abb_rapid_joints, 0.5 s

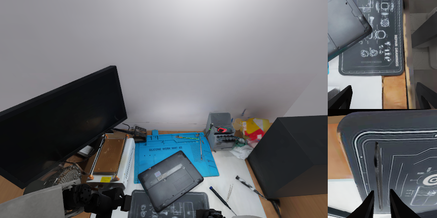R joints -30 -49 91 109 81 2 61, 329 -134 23, 34 -2 -94, 5 100 0, 20. L joints 33 76 -79 -120 18 21 34, 310 207 167, 0 -50 -87, -100 1 0, 81. Torso joints -177. Base. Camera 157 61 875, 71 -1 -71, 0 -100 2
T_ROB_R: MoveAbsJ [-29.9,-48.8,90.6,108.6,80.8,2.0,61.2], vmax, fine, tool0;
T_ROB_R: g_MoveTo 20.2;
T_ROB_L: MoveAbsJ [33.2,75.5,-79.2,-120.5,18.1,21.2,33.7], vmax, fine, tool0;
T_ROB_L: g_MoveTo 81.4;
Set_torso [-176.5];
Set_base [0.0,0.0,0.0];

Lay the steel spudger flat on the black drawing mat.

T_ROB_R: MoveAbsJ [-30.7,-50.1,89.7,113.2,79.7,2.5,64.1], vmax, fine, tool0;
T_ROB_R: g_MoveTo 21.5;
T_ROB_L: g_MoveTo 82.2;
